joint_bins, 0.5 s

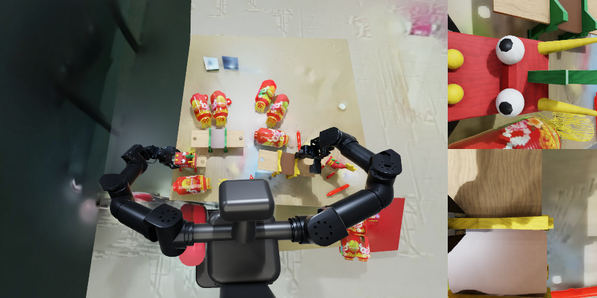R joints -92 -68 126 -85 48 -49 12, 371 -372 154, 5 29 -95, 15 94 30, 12. L joints -45 59 -84 -63 25 -22 -56, 391 319 87, -5 -62 -79, -100 7 0, 76. Camera 32 51 1326, 32 0 -95, -3 -100 -1

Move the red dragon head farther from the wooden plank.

128 128 128 128 128 128 128 0 130 123 128 137 127 126 128 214
